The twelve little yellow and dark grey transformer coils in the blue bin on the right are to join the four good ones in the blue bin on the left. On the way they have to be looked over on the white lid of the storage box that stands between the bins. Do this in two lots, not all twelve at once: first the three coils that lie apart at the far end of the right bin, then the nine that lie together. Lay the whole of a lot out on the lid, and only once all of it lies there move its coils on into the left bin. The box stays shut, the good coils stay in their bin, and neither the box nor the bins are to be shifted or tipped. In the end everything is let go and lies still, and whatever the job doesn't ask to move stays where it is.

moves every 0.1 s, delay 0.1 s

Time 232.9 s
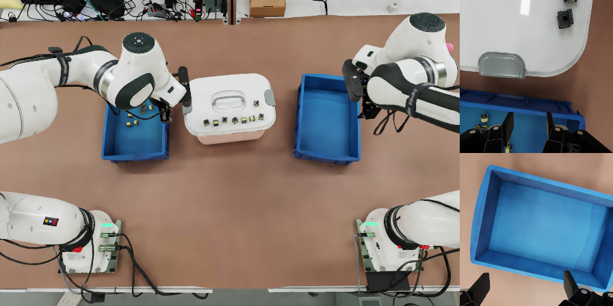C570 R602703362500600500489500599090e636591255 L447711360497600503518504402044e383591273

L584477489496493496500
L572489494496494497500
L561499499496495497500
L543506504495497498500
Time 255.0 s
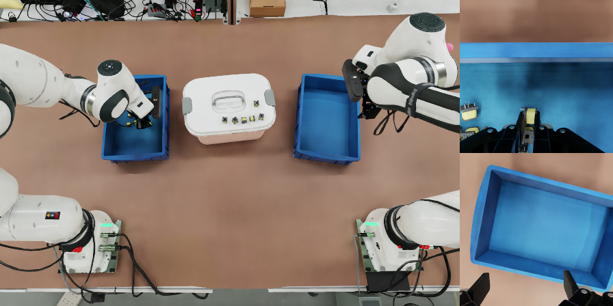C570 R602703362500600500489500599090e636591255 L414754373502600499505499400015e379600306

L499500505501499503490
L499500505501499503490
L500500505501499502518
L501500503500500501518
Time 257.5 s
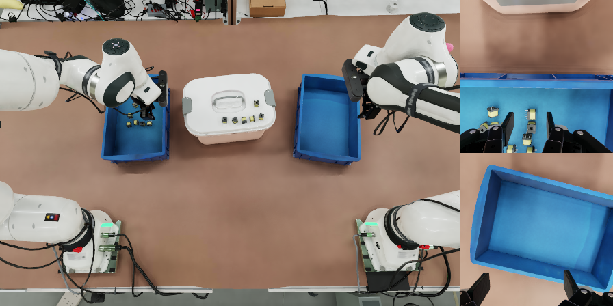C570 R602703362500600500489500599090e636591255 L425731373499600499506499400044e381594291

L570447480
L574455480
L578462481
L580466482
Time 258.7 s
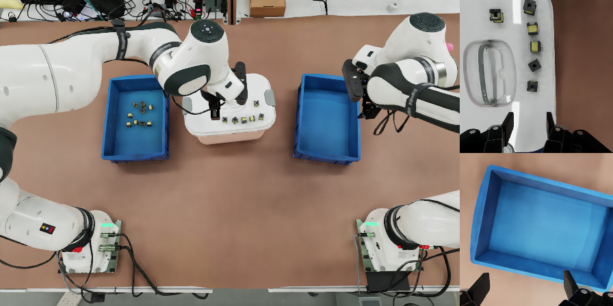C570 R602703362500600500489500599090e636591255 L487702357499600501505501400044e392597293

L510503503
L505500503
L504498502
L503499501
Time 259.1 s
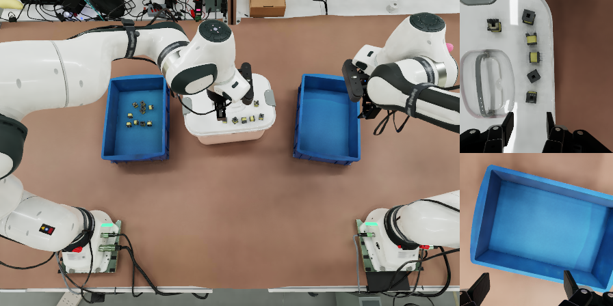C570 R602703362500600500489500599090e636591255 L491704358500600500505500400044e394598297

L503500501
L503501500
L502501500
L502502500
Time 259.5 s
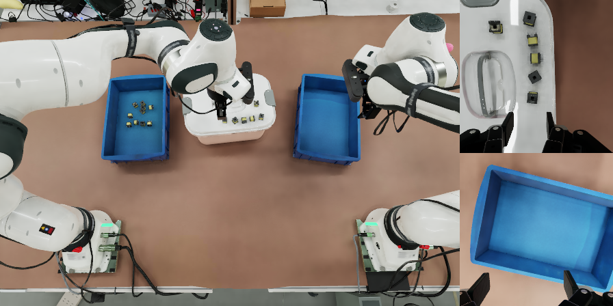C570 R602703362500600500489500599090e636591255 L491703358500600500505500400044e394598297

hold
hold
hold
hold
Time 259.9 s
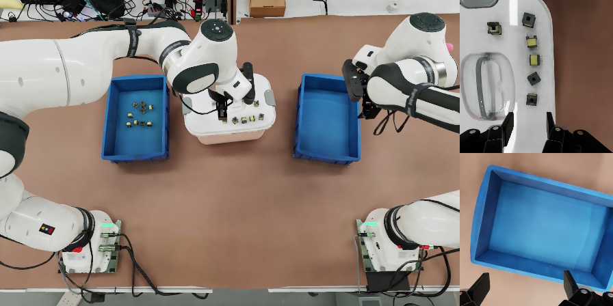C570 R602703362500600500489500599090e636591255 L492704358500600500505500400044e395599297

hold
hold
hold
L503510501
L507521502500502500500
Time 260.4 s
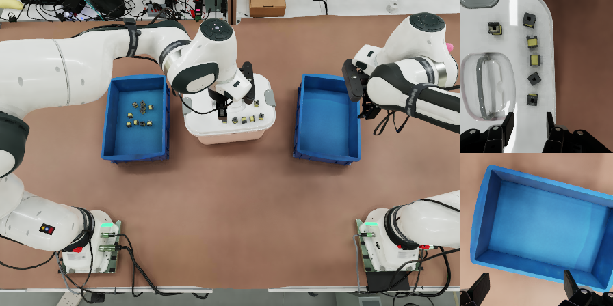C570 R602703362500600500489500599090e636591255 L492704358500600500505500400044e395599298

L508533502
L509542501500502499500
L508541500
L506536498
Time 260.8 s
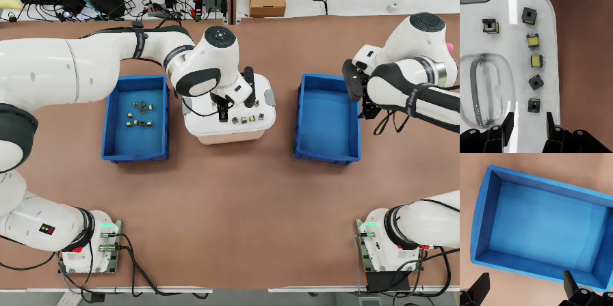C570 R602703362500600500489500599090e636591255 L492711359499600500504500400044e396601302

L501524497
L498512496
L496505497
L496501498
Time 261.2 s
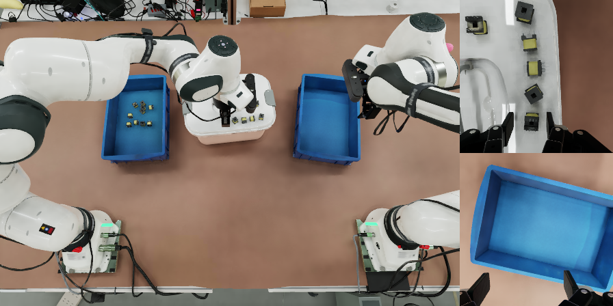C570 R602703362500600500489500599090e636591255 L494718359499600498503498400044e398604306

L496501498
L496501498
L496501498
L495500498
L494499499
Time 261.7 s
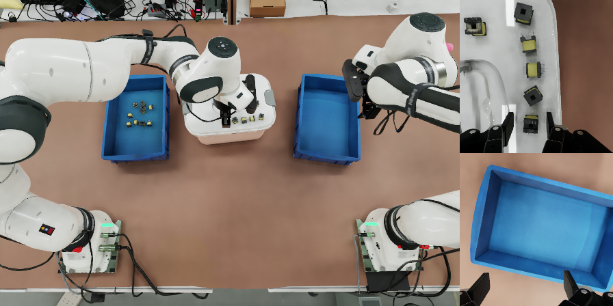C570 R602703362500600500489500599090e636591255 L494719358500600498503498400044e398604306

L494497499
L496496500
L498497500
hold
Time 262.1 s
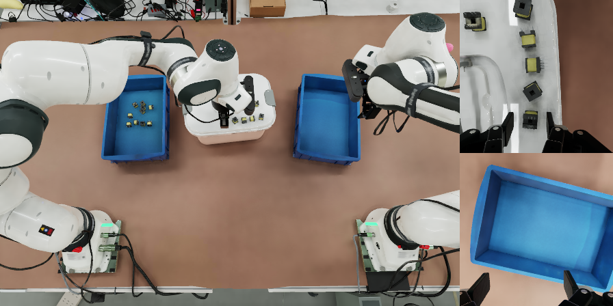C570 R602703362500600500489500599090e636591255 L493719358500600501503501400044e398603304

hold
L502502499499500500460
L502502499499500500460
L502502499499500500460
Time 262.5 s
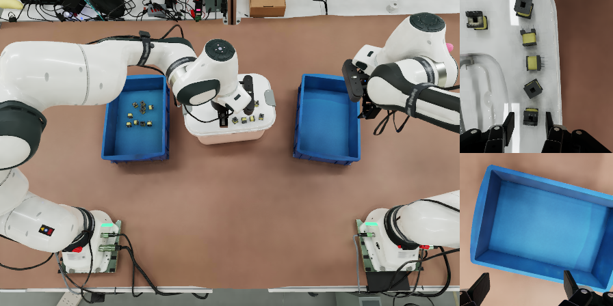C570 R602703362500600500489500599090e636591255 L492718358500600501503501400034e397602303

L502502499499500500474
L502502499499500500485
L502502500499500500485
L502502500499500500485
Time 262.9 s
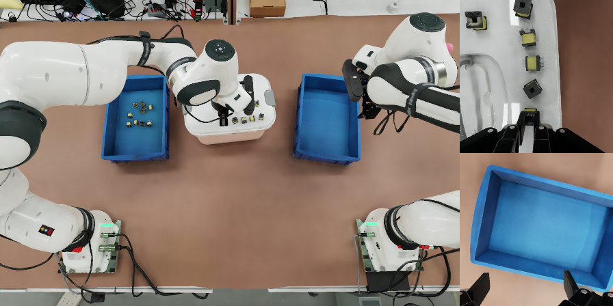C570 R602703362500600500489500599090e636591255 L492718358500600501503501400015e397602303

L502502500
L502502500
L502502500
L502502500
L502502500
L502502500
L502502500
L502501500
L502501500
L502501500
L502501500
L502501499
L501501499
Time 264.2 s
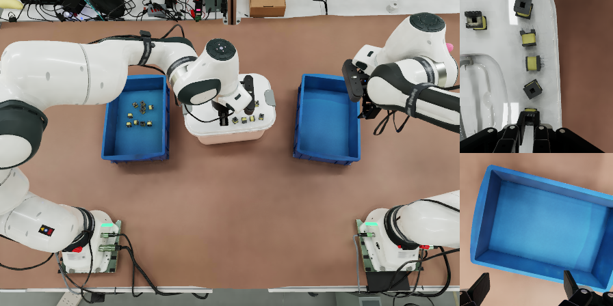C570 R602703362500600500489500599090e636591255 L493718358499600500503500400015e398603304

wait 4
L497491499
L493480500
L474472501
L453463503
L426464505
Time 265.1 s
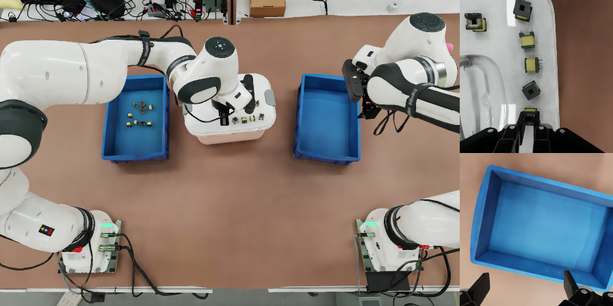C570 R602703362500600500489500599090e636591255 L493717358501600498504498400015e397602302

L405469503503501502490
L392480499505500503490
L387490496505500503490
L388500496506500503490
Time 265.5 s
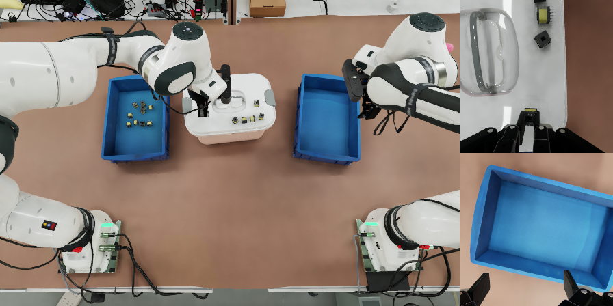C570 R602703362500600500489500599090e636591255 L473712361502600494504494400015e389596293

L391506497506500502490
L395513497506499502490
L398516497506499501490
L402521497505500501490
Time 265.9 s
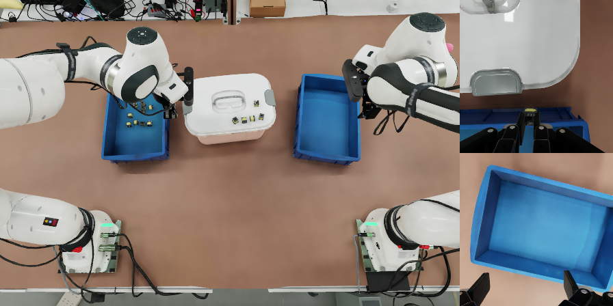C570 R602703362500600500489500599090e636591255 L445717362501600496505496400015e383592281

L404524496505500501490
L408529496504500501490
L412533495504500501490
L420538495504500501490
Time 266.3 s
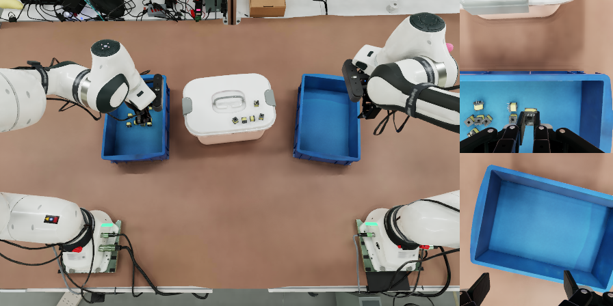C570 R602703362500600500489500599090e636591255 L420727364501600497506497400015e380591278

L427543495504500501490
L443546496503501502490
L455548496502502502490
L472542497501503502490
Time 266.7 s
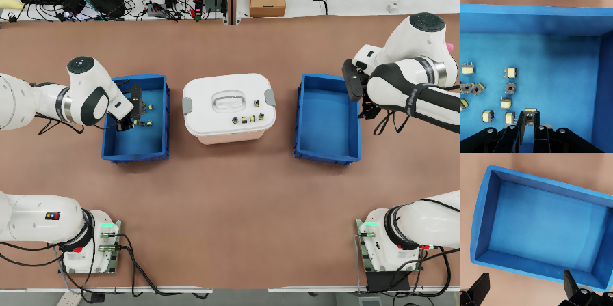C570 R602703362500600500489500599090e636591255 L401740363502600499509499400015e377592283

L482535498501503502490
L488523499501503502490
L491512500
L492504502
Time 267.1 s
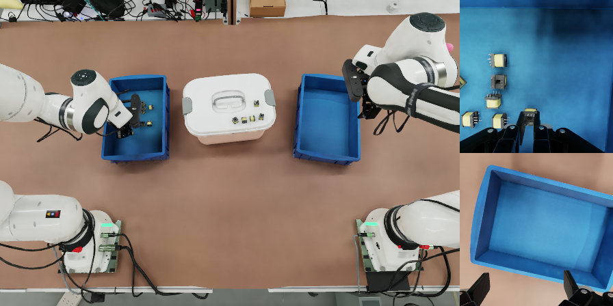C570 R602703362500600500489500599090e636591255 L397752362501600498507498400015e376595295

L492499504503501502490
L491498504503500502490
L491498503
L491498502
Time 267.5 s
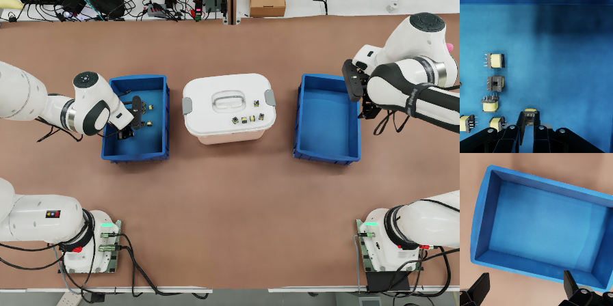C570 R602703362500600500489500599090e636591255 L397754362501600498507498400015e376596298

L492497502
L492496502
L493495502
L493495502
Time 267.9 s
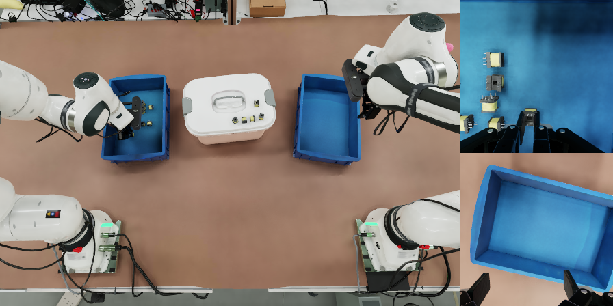C570 R602703362500600500489500599090e636591255 L397755362501600498507498400015e376596298

L493495502
L494495501501501501519
L496496499501500500519
L498496498501501500519
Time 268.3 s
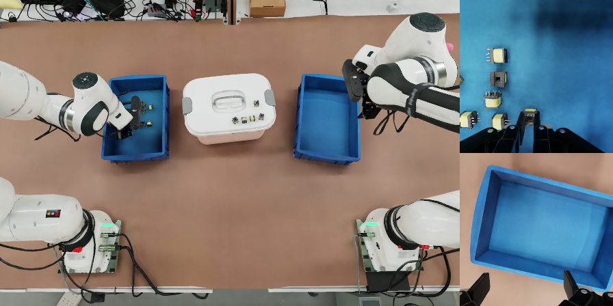C570 R602703362500600500489500599090e636591255 L395755363500600499507499400019e375596298

L499496498500501500509
L499496497
L499496497
L499497496
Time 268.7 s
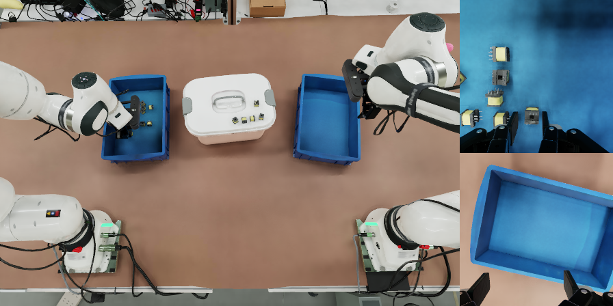C570 R602703362500600500489500599090e636591255 L395755364500600500507500400034e375596298

L500498495
L500499495
L500499496
L501500498
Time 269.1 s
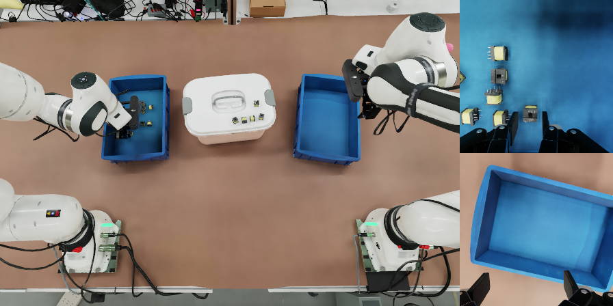C570 R602703362500600500489500599090e636591255 L394754363500600500506500400034e375595297

hold
hold
hold
hold
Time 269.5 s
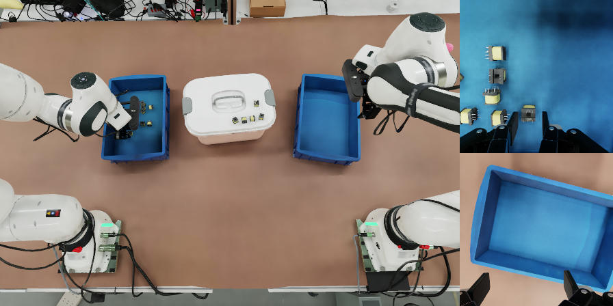C570 R602703362500600500489500599090e636591255 L395754362500600500506500400034e375595296

hold
L503487501
L506474500
L520454501501499500513
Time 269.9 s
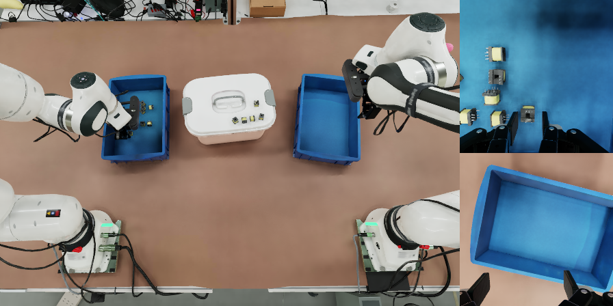C570 R602703362500600500489500599090e636591255 L395753362500600499506499400034e376595295

L531439502502498501513
L547432502502497501512
L559432501502496501500
L569439500502495501500
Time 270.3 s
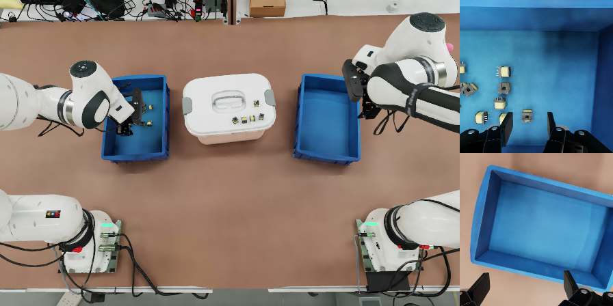C570 R602703362500600500489500599090e636591255 L404738361500600498507498400047e378592281

L575446500501495500500
L578454501501494500500
L580459503500494499500
L582463504499494499500
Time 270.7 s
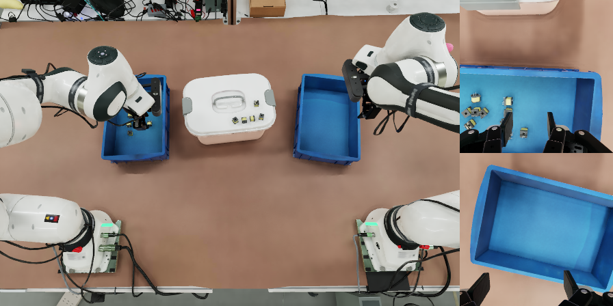C570 R602703362500600500489500599090e636591255 L424722359499600501510501401047e380591269

L584465505499494499500
L587469505499493499500
L590473507498493499500
L591479509498494500500
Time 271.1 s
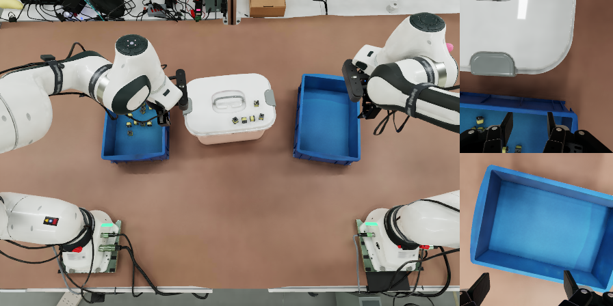C570 R602703362500600500489500599090e636591255 L447709357500600502515502401047e383591269

L591483512498494500500
L593487513497494500500
L594491514497494500500
L591497514497494500500
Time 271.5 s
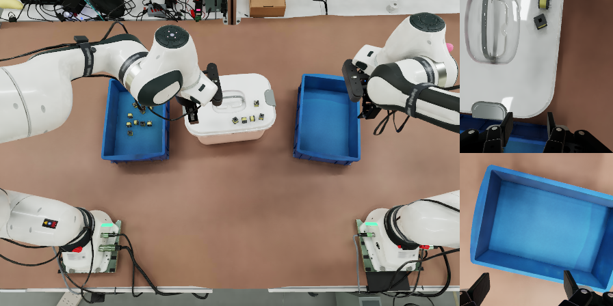C570 R602703362500600500489500599090e636591255 L471701354500600502518502402047e387592279

L588502515498494500500
L572512516498494500500
L558521516498495500500
L537521517499495500500
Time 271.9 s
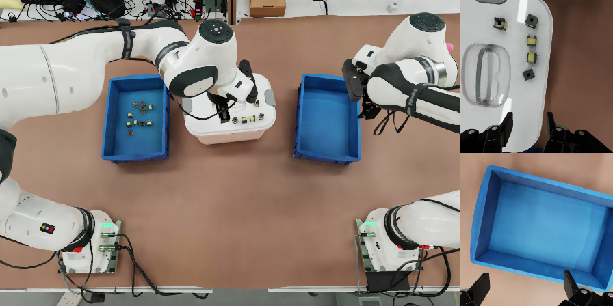C570 R602703362500600500489500599090e636591255 L493699353500600501521501402047e393597293

L522517518499496500500
L512511518501496501500
L508507518502497501500
L506505517502497501500
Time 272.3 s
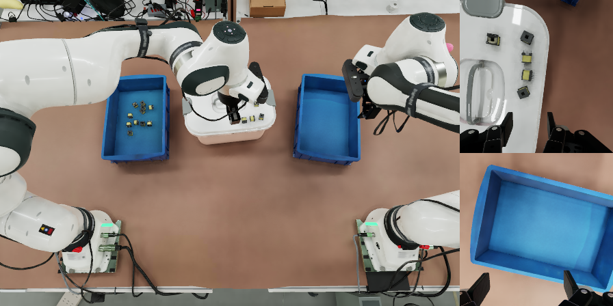C570 R602703362500600500489500599090e636591255 L499702353501600498521498402047e397601300

L506506516502497501500
L506507514501497501500
L506508509
L505506505
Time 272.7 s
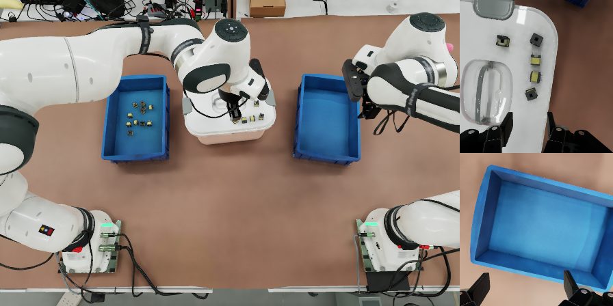C570 R602703362500600500489500599090e636591255 L499702357500600500524500403047e398602301

L504503501
L501500500
L499497499
L497496499
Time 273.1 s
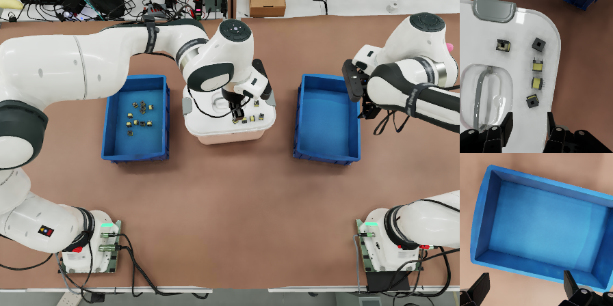C570 R602703362500600500489500599090e636591255 L501705358500600499524499403047e399603304

L497496499
L496497499
L496497499
L496497499
L496498499
L497498499
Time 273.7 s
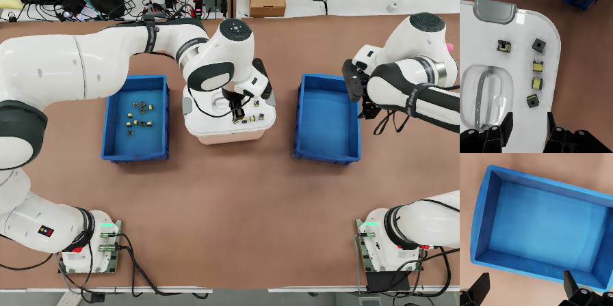C570 R602703362500600500489500599090e636591255 L501704358500600499524499403047e399603304

L497500498
L497501498
L497502498
L498502498
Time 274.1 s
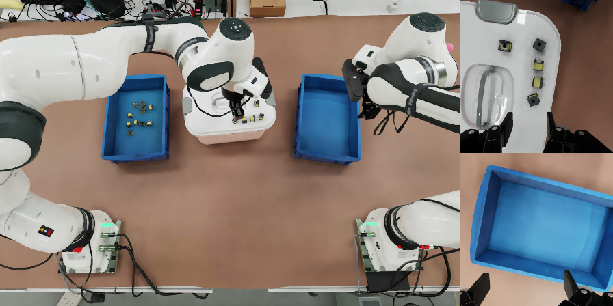C570 R602703362500600500489500599090e636591255 L501703358500600500524500403047e399603303

L499502499
hold
hold
hold
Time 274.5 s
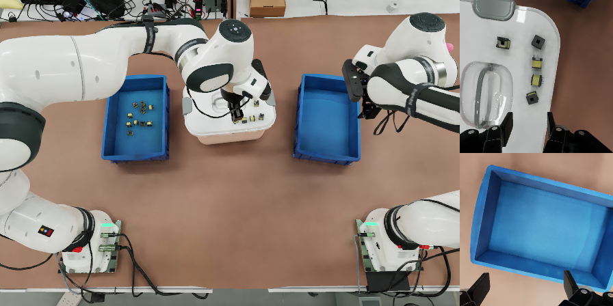C570 R602703362500600500489500599090e636591255 L500704357499600500524500403047e399603303

hold
hold
hold
hold
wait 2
